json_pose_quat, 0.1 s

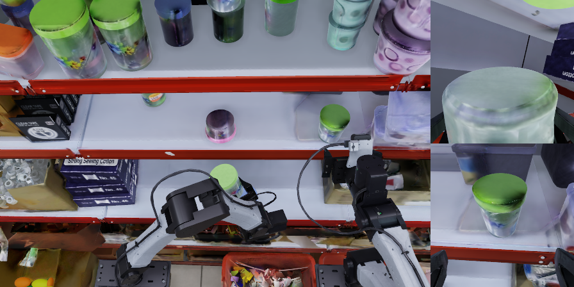R 284 -272 424, 92 8 -38, 8 -100 0, 97. L 268 39 225, 88 38 -28, -44 87 -21, 78. Camera -250 -1 1339, 52 7 -85, 4 -100 -6
{"right": {"position": [0.284, -0.272, 0.424], "rotation": [0.022, -0.830, -0.034, -0.556], "gripper": 0.097}, "left": {"position": [0.268, 0.039, 0.225], "rotation": [0.598, -0.247, 0.760, 0.055], "gripper": 0.078}}

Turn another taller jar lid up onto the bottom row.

{"right": {"position": [0.283, -0.272, 0.424], "rotation": [0.023, -0.831, -0.035, -0.555], "gripper": 0.098}, "left": {"position": [0.278, 0.039, 0.192], "rotation": [0.636, -0.147, 0.744, 0.141], "gripper": 0.072}}
